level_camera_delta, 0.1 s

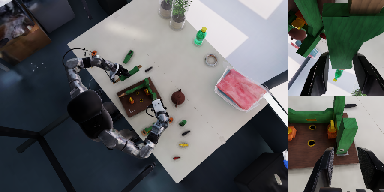R 65 1164 278, -21 52 83, 94 -13 33, 35. L -107 1173 460, 73 68 -8, -38 51 77, 34. Camera 1257, -1 97 26, 100 1 0

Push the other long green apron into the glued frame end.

R474454503530516486499 L521468486469489478466
